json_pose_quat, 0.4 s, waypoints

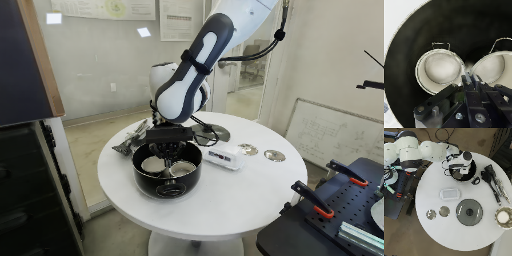R 546 296 71, -3 -1 -100, 45 89 -2, 4. Camera 33 553 502, 74 -51 -45, -55 -83 3
{"arm": {"position": [0.546, 0.296, 0.071], "rotation": [0.013, -0.232, -0.972, 0.007], "gripper": 0.004}}

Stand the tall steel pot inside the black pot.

{"arm": {"position": [0.554, 0.301, 0.064], "rotation": [0.002, -0.227, -0.974, -0.002], "gripper": 0.000}}
